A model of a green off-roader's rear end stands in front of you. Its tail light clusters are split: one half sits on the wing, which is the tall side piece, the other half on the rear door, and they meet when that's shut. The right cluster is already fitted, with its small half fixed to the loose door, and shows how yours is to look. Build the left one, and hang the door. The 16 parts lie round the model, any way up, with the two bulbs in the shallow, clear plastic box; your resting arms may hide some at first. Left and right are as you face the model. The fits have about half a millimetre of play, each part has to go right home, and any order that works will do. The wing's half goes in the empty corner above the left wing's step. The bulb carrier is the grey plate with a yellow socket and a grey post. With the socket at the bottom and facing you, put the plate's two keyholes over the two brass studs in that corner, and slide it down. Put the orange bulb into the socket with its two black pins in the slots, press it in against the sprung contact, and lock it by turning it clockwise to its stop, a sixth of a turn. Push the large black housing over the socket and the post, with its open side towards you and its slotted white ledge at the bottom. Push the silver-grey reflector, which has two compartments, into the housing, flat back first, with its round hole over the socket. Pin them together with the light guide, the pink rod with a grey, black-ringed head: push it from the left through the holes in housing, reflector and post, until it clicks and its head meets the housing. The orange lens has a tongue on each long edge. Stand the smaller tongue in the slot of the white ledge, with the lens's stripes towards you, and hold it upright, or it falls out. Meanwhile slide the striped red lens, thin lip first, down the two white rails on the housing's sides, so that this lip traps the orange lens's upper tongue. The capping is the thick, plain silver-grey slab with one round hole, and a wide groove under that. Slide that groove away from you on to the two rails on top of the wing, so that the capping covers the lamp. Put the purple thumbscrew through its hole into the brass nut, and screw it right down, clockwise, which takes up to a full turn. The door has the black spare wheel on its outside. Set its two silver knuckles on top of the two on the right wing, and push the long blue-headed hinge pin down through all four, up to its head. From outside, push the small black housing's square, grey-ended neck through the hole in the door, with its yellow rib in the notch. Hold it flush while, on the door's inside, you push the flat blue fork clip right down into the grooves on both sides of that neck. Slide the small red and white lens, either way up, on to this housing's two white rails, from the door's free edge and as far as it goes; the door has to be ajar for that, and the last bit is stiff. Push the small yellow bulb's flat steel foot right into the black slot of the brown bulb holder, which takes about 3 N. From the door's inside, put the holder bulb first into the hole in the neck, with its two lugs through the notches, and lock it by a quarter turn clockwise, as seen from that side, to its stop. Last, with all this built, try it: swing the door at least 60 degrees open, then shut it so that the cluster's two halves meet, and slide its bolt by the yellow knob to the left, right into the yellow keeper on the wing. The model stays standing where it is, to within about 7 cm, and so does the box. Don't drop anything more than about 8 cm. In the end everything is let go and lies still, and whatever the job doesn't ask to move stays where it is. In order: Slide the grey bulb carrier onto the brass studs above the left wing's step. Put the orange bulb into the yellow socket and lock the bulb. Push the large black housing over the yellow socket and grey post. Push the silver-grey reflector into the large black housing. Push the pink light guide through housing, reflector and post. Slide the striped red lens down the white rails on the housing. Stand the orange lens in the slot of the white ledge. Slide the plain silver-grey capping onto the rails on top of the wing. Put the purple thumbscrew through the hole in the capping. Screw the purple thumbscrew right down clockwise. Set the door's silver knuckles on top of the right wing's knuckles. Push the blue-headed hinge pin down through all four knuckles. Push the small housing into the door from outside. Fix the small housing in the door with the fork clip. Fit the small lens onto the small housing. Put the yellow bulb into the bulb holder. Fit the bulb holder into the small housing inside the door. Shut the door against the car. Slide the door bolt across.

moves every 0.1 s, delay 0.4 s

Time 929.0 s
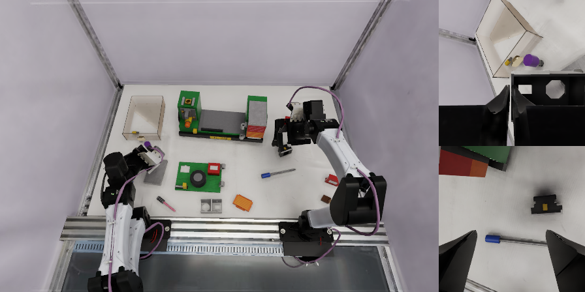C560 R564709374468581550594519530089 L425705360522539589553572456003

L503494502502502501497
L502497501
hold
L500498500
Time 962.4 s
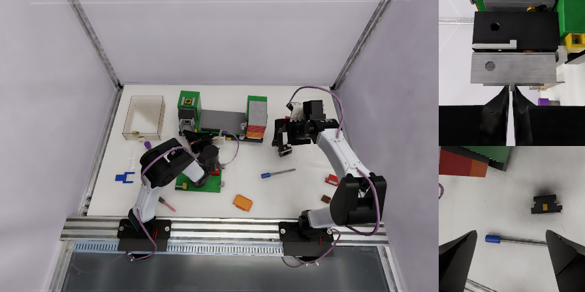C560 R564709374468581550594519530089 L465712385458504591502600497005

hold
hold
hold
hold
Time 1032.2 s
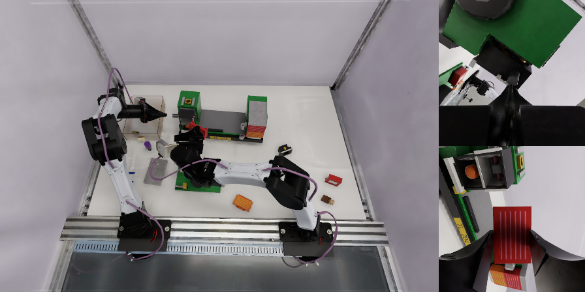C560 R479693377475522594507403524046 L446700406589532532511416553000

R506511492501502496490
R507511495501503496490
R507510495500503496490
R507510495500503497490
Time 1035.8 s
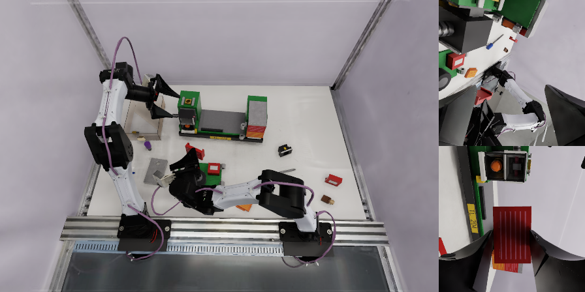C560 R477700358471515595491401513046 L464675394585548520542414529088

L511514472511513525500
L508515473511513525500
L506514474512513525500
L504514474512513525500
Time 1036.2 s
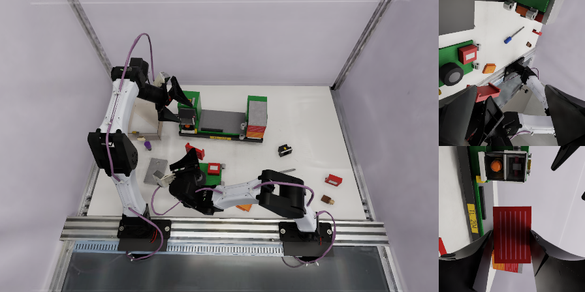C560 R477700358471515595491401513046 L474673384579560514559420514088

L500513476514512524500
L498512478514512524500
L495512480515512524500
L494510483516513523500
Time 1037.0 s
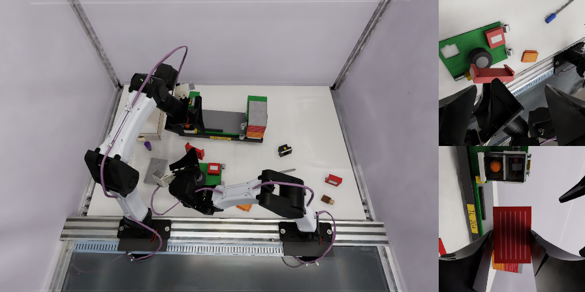C560 R476700358471515595492401513046 L482676362555583512583449476088

L492514504515508517500
L494515510514506514500
L497517514512504511500
L498518517510502509500
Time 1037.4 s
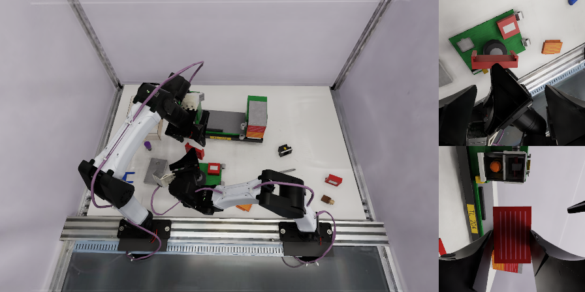C560 R476700358471515595492401513046 L481678351541590517585470457088

L501517519509501506500
L502515520507500504500
L503514520506499503500
L503512519506499503500
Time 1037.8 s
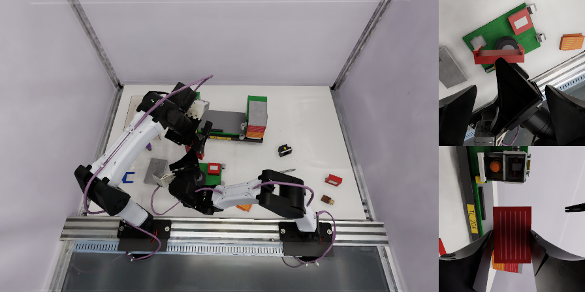C560 R476700358471515595492401513046 L480682349533592521584481449088

L503512519505499503500
L503513518505500503500
L503512516504500503500
L502511515504500503500
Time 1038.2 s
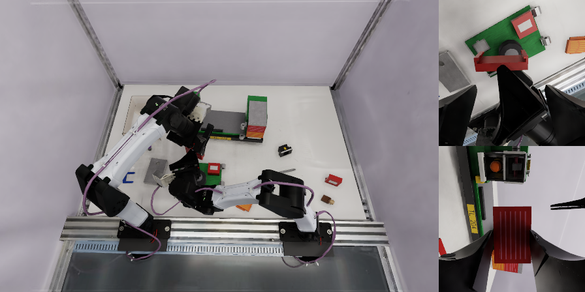C560 R476700358471515595492401513046 L481685350533592523584483448088

L502508514504500503500
L501507514504500503500
L501507513504500503500
L500507513503499503500
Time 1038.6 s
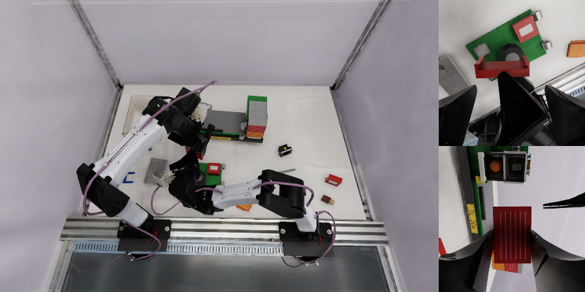C560 R476700358471515595491401513046 L481687351533591524584483448088

L500507511503499503500
L500506509501500503500
L501506506
L501505503
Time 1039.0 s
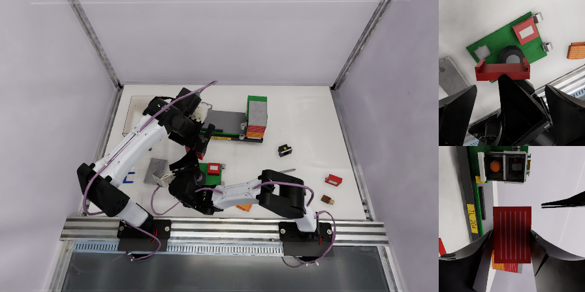C560 R476700358471515595491401513046 L482687352533591525584484448088

hold
L500497500
L501496499
L501496499
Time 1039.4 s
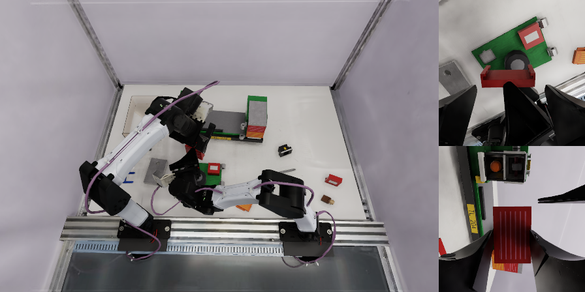C560 R476700358471515595491401513046 L482690355530592526584488448088

L501496499
L501496499
L500496499
L500497499
L500498499
L499498499
L499498499
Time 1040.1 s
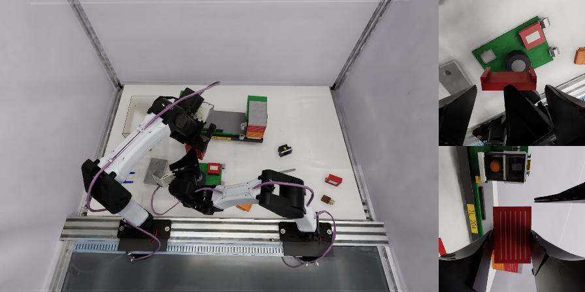C560 R476700358471515595491401513046 L482689355530592526584488448088

hold
hold
hold
hold
hold
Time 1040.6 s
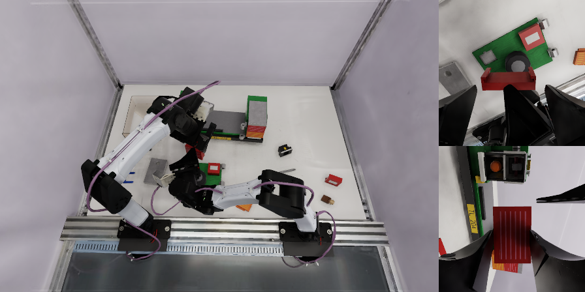C560 R476700358471515595491401513046 L482689355530592527584488448088

hold
L499502501501499499500
L499505501501498498500
L499508502501497498500
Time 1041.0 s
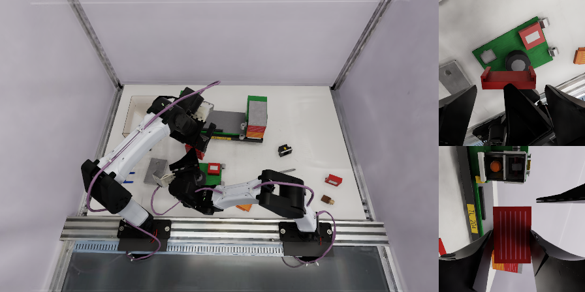C560 R476700358471515595491401513046 L482689355530592526584488448088

L499512503501497498500
L500512503500497498500
L501510504
L501507503
L501505503
L500506502
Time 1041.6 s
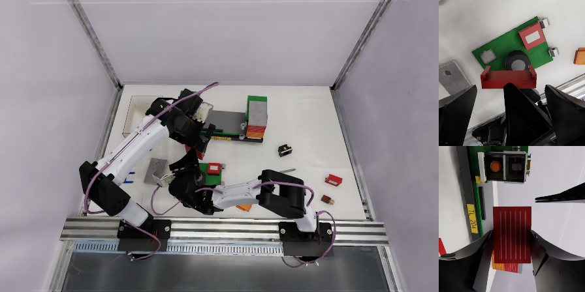C560 R476700358471515595491401513046 L481690355530591527584488448088

L500506502
L500505501
L500502501
hold
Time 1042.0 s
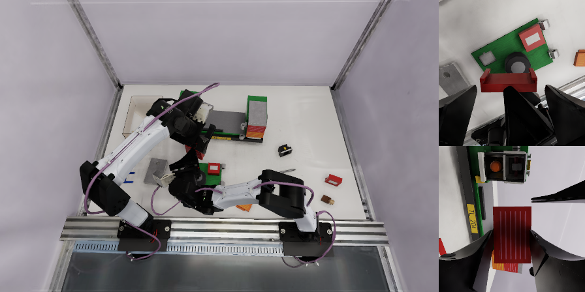C560 R476700358471515595491401513046 L482691355531591528585487448088

hold
hold
hold
hold
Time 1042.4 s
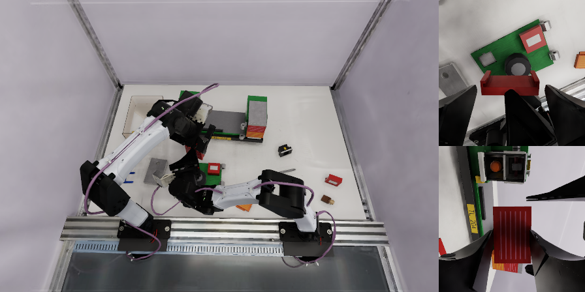C560 R476700358471515595491401513046 L482692356531591528585487450088

hold
L501504500
L502507501
L502510502500501501500
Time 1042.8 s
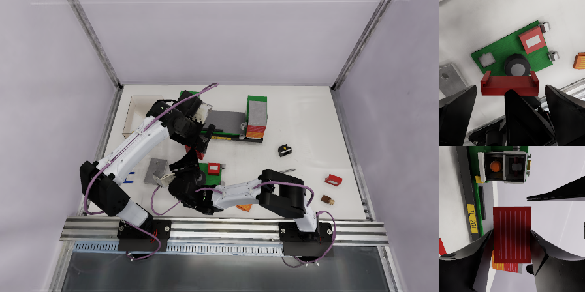C560 R476700358471515595491401513046 L482692356531591528585486450088

L503509503
L504507504
L504508504
L504509504
L503510504
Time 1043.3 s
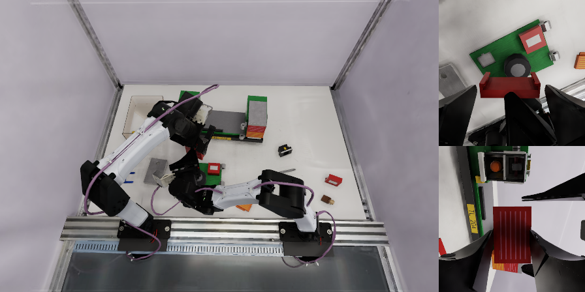C560 R476700358471515595491401513046 L482694355531591528585486450088

L503507503
L503505503
L503504502
L502504502
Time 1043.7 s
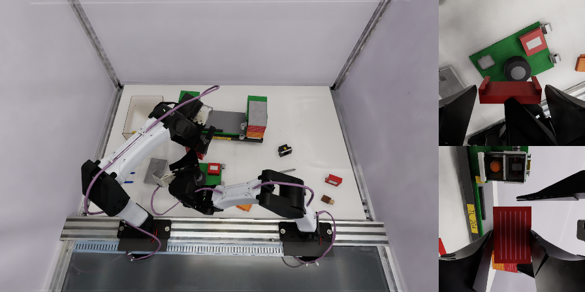C560 R476700358471515595491401513046 L482696356531591528585486450088

L502504501
L502504501
L502504501
L501504502
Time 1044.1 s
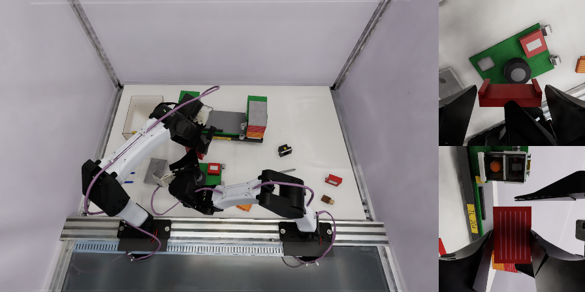C560 R476700358471515595491401513046 L482696357532590529585486450088

L500504502
L500503502
hold
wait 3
L500499501501500501460
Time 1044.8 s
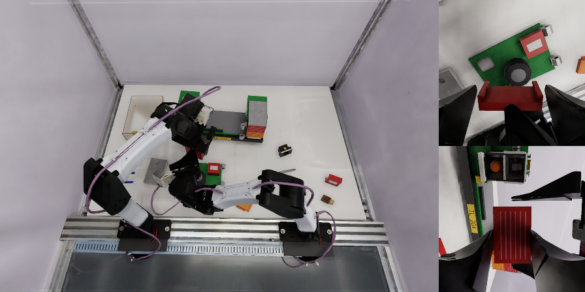C560 R476700358471515595491401513046 L483697357531591528585486450088

L500499501501500501460
L500499500500500501460
L501499499500500500460
L501499499500500500460
L501499500500500500460
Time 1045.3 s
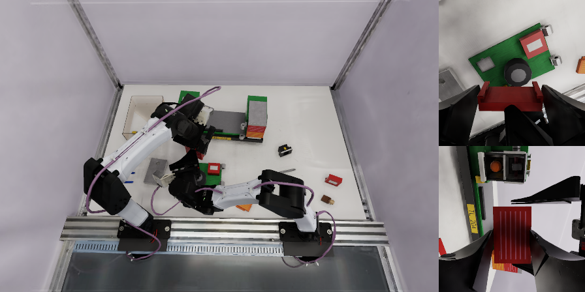C560 R476700358472515595491401513046 L482697357530591528586487450072

hold
hold
hold
hold
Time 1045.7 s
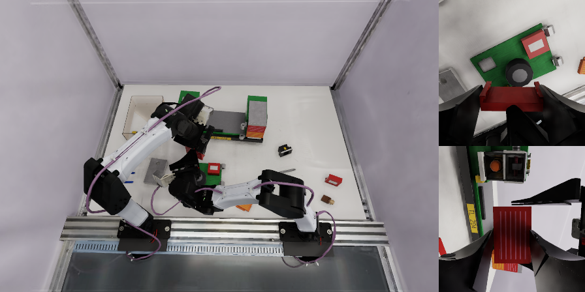C560 R476700358472515595491401513046 L482697357530591528586487450072

hold
R500500500500500500516
R500500500500499500516
R500500500500499500516
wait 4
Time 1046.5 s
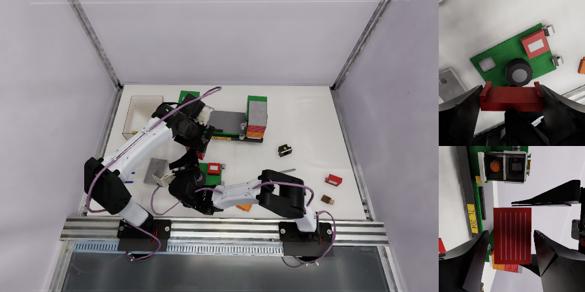C560 R476700358471516594491401514061 L483697357530591528585488449072

R504496495500501502500
R506493491
R507492486
R510492484
R512491483
R514491488500503502500
R515492491500504502500
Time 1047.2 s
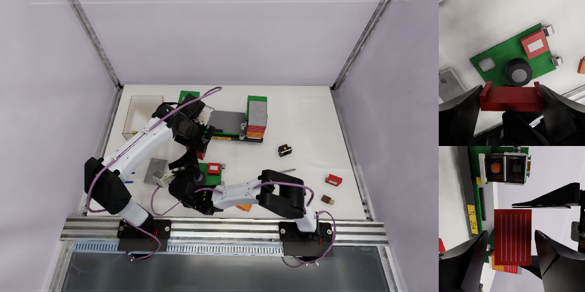C560 R476700357470516594491401514061 L483697357530591528585488449072

R515495492500505501500
R515497491500505500500
R513498490501504499500
R513497490501504499500
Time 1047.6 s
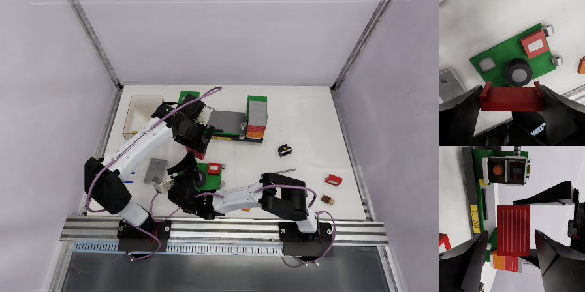C560 R475699353468516593491401514061 L483697357530591528585488449072

R513496493501504500500
R513495496501504500500
R513495498500504501500
R513495499500504501500
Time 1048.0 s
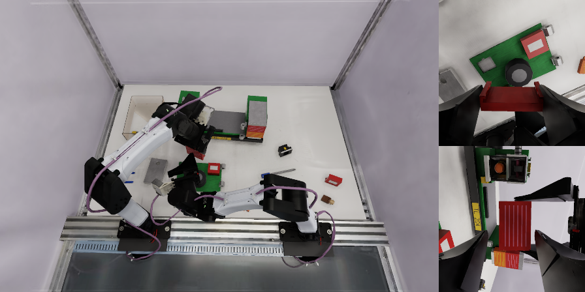C560 R476700350468516593491401514061 L483697357530591528585488449072

R513494499500504501500
R513494499501504501500
R511494499501504501500
R507495500
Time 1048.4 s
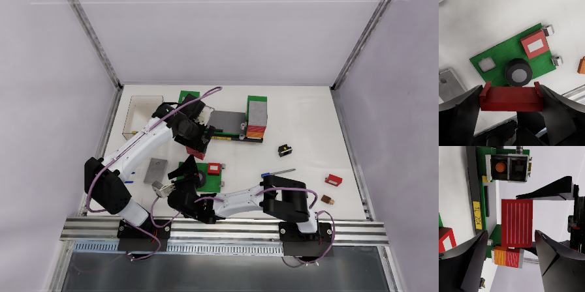C560 R476700349468516593490401514061 L483697357530591528585488449072

R503498500
hold
hold
hold
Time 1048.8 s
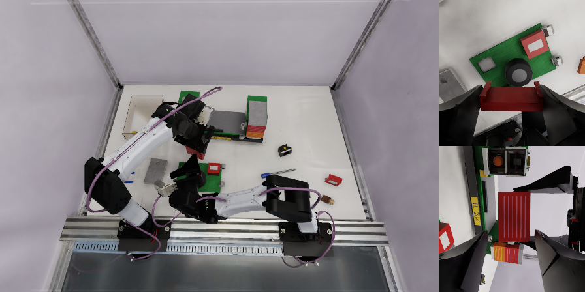C560 R479699349471515594492401513061 L483697357530591528585488449072

hold
hold
hold
hold
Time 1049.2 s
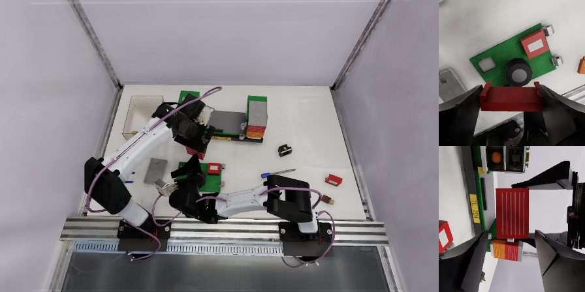C560 R479698349472515595492401513061 L483697357530591528585488449072

hold
L499494500
L498488501
L493479503501498499490
L488473505501497500490
L474474507501493500490
L464476507501491501490
L461480505501491502490
L458482503502491502490
L457484503503491502490
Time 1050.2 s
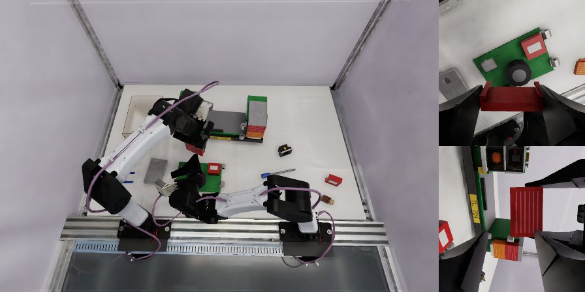C560 R479698349472515595492401513061 L481690360531589532587487452072

L455487503503490502490
L452490501504490502490
L452494500503490503490
L461499498502492503490
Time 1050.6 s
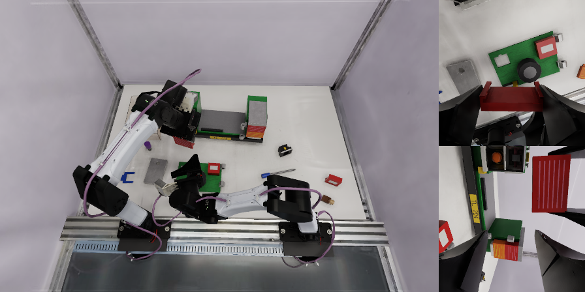C560 R479698349472515595492401513061 L472685362528589537591488461072

R502502487497499501500 L476504497500496503490
R505503475495499503500 L490509497498500503490
R511507473490500508528 L496511498497502503490
R518508477485502513528 L498510498497502503490
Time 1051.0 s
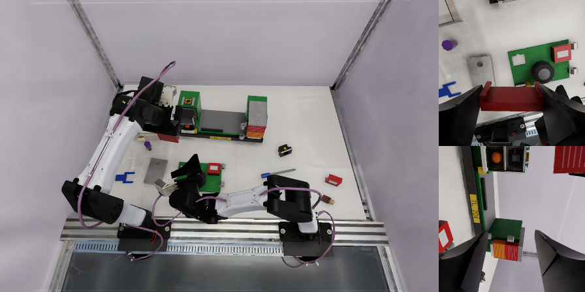C560 R479698349472515595492401513061 L456679364522585548596489475072

R524510492482506517521 L498509498497502503490
R526514502479508519500 L498509498497502502490
R525520505478509519500 L498508499497501502490
R525523507476510518500 L499507499
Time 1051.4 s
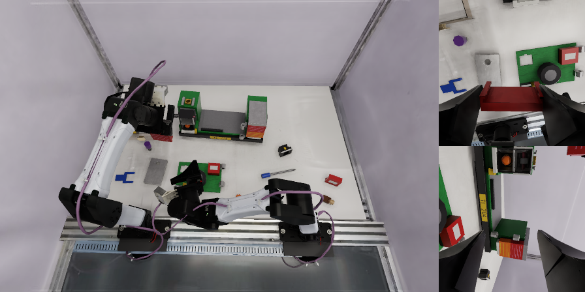C560 R480701341468521593494402520088 L454679364520585549597490477072

R525524506476512517500 L500504500
R525524504476512517500 L500504500
R525522502476514517500 L500503500
R524520501477514517500 L500503500
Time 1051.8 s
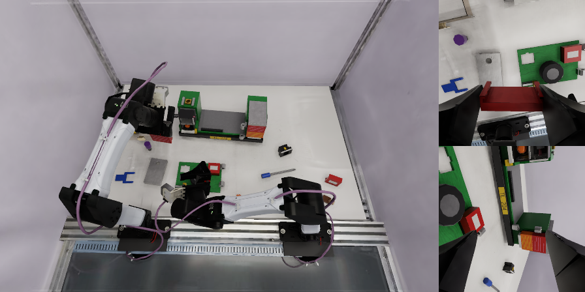C560 R486705341470532590512408537089 L454680364520586547597491476072

R519515500482511512500 L500502500
R518514499484511511500
R517513498485511509500
R517513498486511509500
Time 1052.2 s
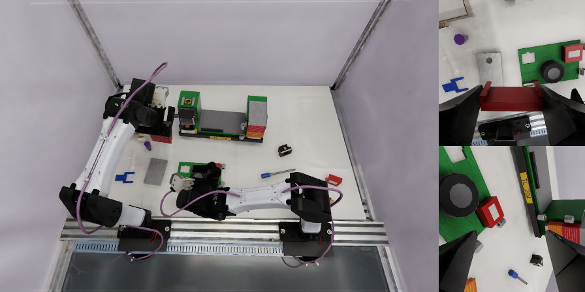C560 R492711342474547585530421553089 L453680364519586547597492476072

R515509499489509507500
R514507499490508506500
R514506498491508505500
R515508498490509505500
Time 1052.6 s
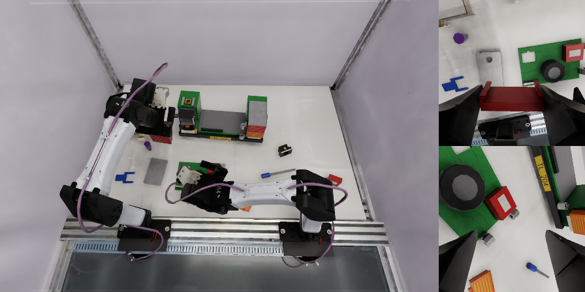C560 R495715342477555580541430559089 L453681363519587546597492476072

R516508499490509505500
R516507499491509505500
R513505499493507503500
R511504499495505501500
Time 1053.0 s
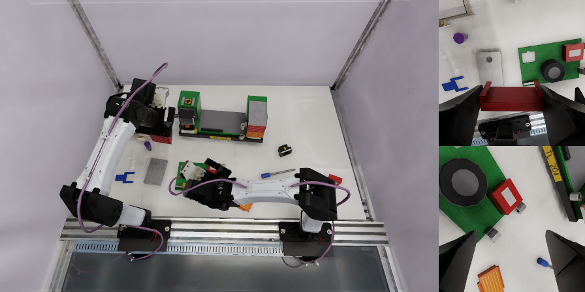C560 R497716341478560577550439562089 L453681363519587546597492476072

R510504499496503500500
R509503500497503499500
R509503501498502499500
R509502501
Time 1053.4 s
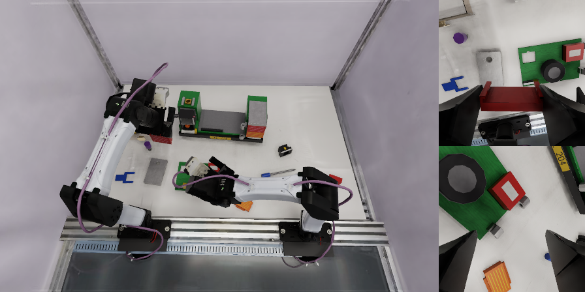C560 R498717341480564574556445562089 L453681363519587546597492476072

R508502501
R506502500
R505503499
R503503499
